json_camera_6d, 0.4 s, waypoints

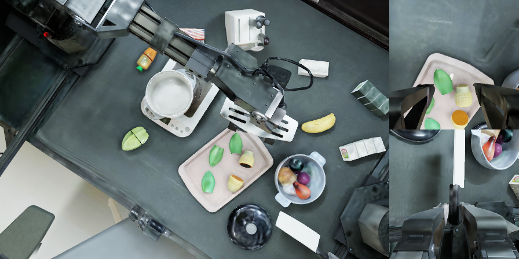R 296 288 600, 1 -40 92, 41 -83 -37, 13. L 133 4 644, 11 18 98, 92 37 -17, 49. Camera 731, -1 -10 -99
{"right": {"position": [0.296, 0.288, 0.600], "rotation": [-0.910, -0.384, -0.153, 0.413, -0.833, -0.367], "gripper": 0.013}, "left": {"position": [0.133, 0.004, 0.644], "rotation": [0.387, -0.914, 0.120, 0.915, 0.365, -0.169], "gripper": 0.049}}

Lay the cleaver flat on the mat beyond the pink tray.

{"right": {"position": [0.308, 0.305, 0.629], "rotation": [-0.905, -0.387, -0.177, 0.421, -0.751, -0.509], "gripper": 0.000}, "left": {"position": [0.133, 0.004, 0.644], "rotation": [0.388, -0.914, 0.119, 0.915, 0.366, -0.170], "gripper": 0.049}}
